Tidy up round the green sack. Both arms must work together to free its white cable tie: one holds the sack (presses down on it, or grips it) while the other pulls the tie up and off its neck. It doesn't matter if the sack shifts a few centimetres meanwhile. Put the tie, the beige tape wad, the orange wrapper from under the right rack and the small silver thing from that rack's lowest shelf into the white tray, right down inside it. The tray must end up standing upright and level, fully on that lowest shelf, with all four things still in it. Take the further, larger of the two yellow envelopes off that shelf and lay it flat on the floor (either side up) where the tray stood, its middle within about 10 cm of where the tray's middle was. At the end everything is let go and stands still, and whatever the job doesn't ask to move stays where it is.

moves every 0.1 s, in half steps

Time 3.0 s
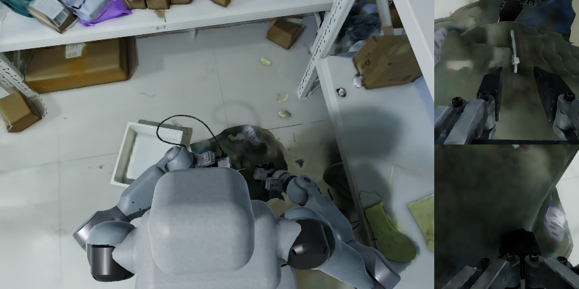C572 R536862341456574551517451586000e605764230 L516846331566574507511499401031e403784261

R499534490 L520522504
R499524488 L514516505e526512494
R501518488 L512512503e523512492
R505518486 L508506499
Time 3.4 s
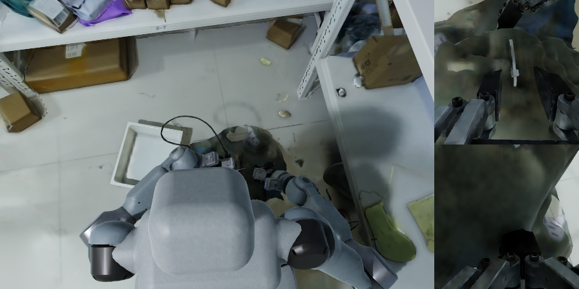C572 R535863341456573552517450585000e604766231 L518849331566575507511500401031e407786261

R505516484 L502504500
R505516484
R505518484
R505518484
R505516484
R505516484
R505518484
R505518484 L500500500500502500470
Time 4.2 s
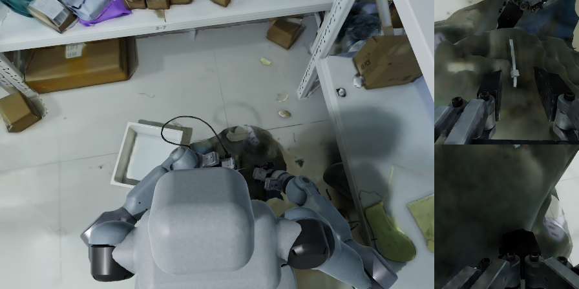C572 R535863341456573552517450585000e604766231 L519850331566574507511500401025e407786261

R505516484 L500500500500502500470
R505516484 L500500502500500500481
R505518484 L504498494500500500493
R505518484 L504498494500500500493
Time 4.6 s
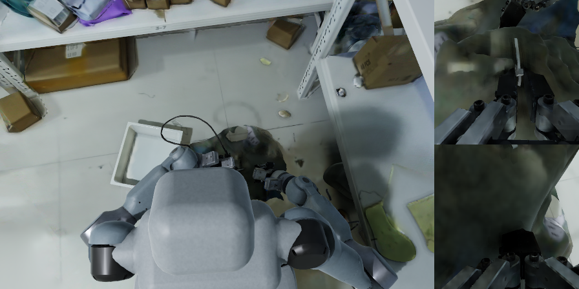C572 R535863341456573552517450585000e604766231 L518850332566575508511500401009e407786261

R505518484 L502500494500502500493
R505516484 L502492496
R505516484 L502486496
R505518484 L504472496
R507518485 L506460498
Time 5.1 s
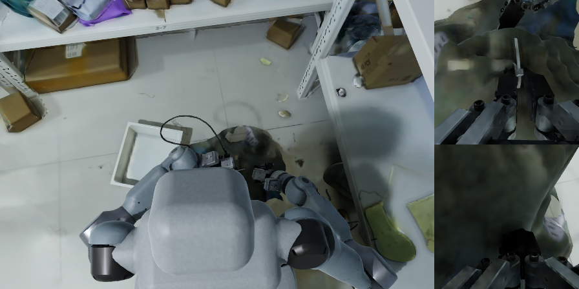C572 R534863341455573551517451585000e604766231 L518847331566575506511499401008e407786261

R511518487 L508448499
R511516487 L499454510502498500494e502502496
R511516487 L495448512504498500494e504502498
R511518487 L497444514504498498494
